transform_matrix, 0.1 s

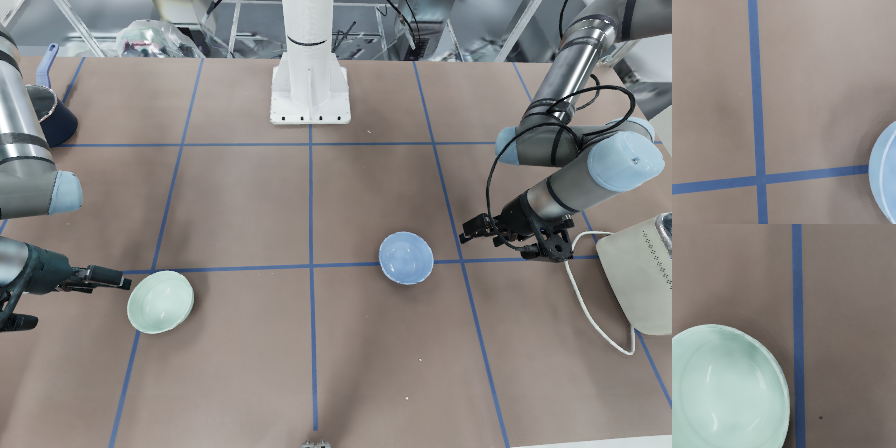R 656 -426 96, 0 24 -97, -2 -97 -24, 88. L 592 379 111, 2 -20 -98, -5 -98 20, 88. Camera 808 5 708, -42 7 -91, 6 100 5
right matrix: 1.000 -0.020 -0.003 0.656 -0.018 -0.970 0.242 -0.426 -0.007 -0.242 -0.970 0.096; gripper: 0.088
left matrix: 0.999 -0.046 0.016 0.592 -0.042 -0.978 -0.203 0.379 0.026 0.202 -0.979 0.111; gripper: 0.088

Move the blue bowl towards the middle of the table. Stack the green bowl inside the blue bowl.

right matrix: 1.000 -0.019 -0.002 0.656 -0.018 -0.970 0.243 -0.426 -0.007 -0.243 -0.970 0.095
left matrix: 1.000 -0.016 -0.007 0.581 -0.017 -0.969 -0.247 0.303 -0.003 0.247 -0.969 0.096
